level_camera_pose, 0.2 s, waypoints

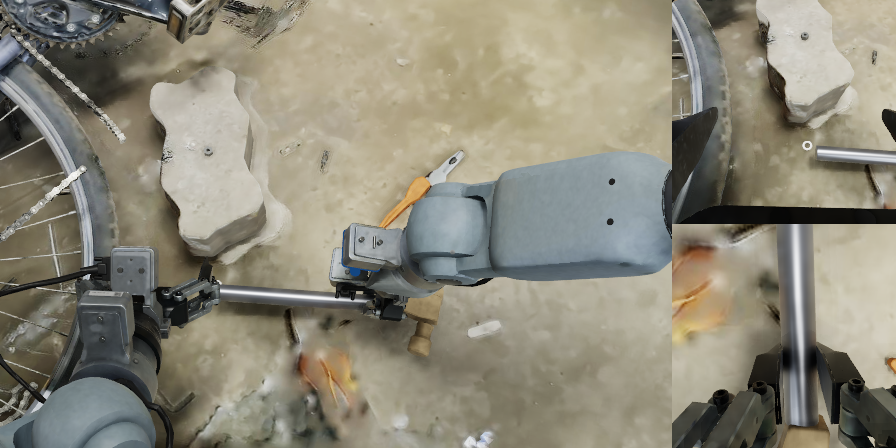R 39 1144 306, -26 97 2, 8 0 100, 22. L -193 958 308, 1 67 74, 100 0 -1, 101. Camera 1188, 0 94 34, 100 0 0
R510786327474597502508500600022 L452739327501567574600500499101

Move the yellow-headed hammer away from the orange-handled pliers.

R508789324475597501506500600000
